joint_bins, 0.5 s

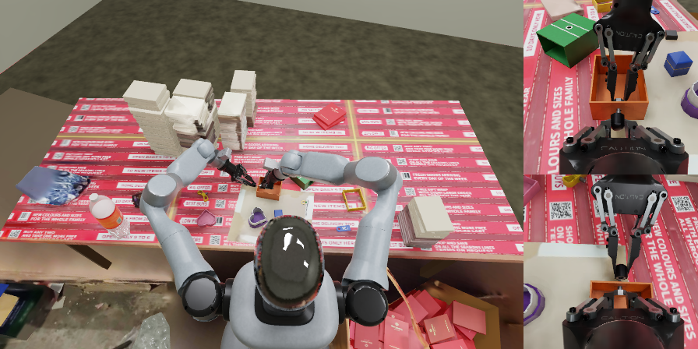R joints -133 -75 81 80 83 -24 -22, 567 78 36, 20 43 -88, 98 -17 13, 18. L joints 147 56 -89 -53 -64 -14 69, 577 119 39, -11 -69 -71, -98 18 -2, 20. Camera -154 36 1192, 56 3 -83, 3 -100 -2

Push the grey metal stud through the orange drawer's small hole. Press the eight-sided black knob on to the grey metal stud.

128 128 128 128 128 128 128 0 128 128 128 126 128 129 126 0
